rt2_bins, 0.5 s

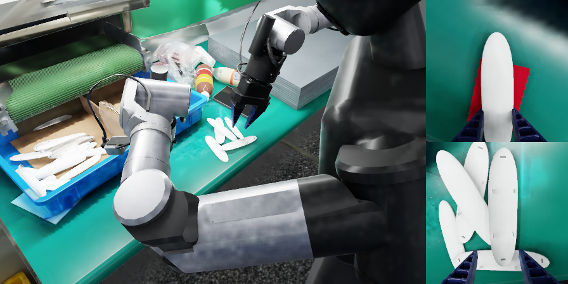R 322 -226 48, 28 20 -94, -68 -65 -34, 43. L 441 83 23, 21 4 -98, 15 -99 -1, 29. Camera 88 496 625, 31 -69 -65, -91 -41 0

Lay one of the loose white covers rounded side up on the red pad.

0 133 131 109 133 123 127 153 129 128 123 128 128 128 204
